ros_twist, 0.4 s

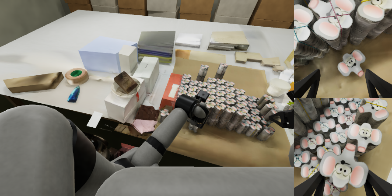R 448 -510 121, 63 13 -76, 20 -98 -1, 53. L 469 -154 92, 44 -34 -83, -61 -79 0, 67. Base. Camera 63 60 645, 69 1 -72, 0 -100 -1

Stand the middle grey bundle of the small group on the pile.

right_twist: {linear: {x: 0.001, y: -0.002, z: 0.003}, angular: {x: -0.01, y: 0.00, z: 0.00}}
right_gripper: {position: 0.037}
left_twist: {linear: {x: -0.010, y: -0.011, z: -0.001}, angular: {x: -0.02, y: 0.01, z: -0.02}}
left_gripper: {position: 0.068}
cmd_vel: {linear: {x: 0.000, y: 0.000}, angular: {z: 0.000}}
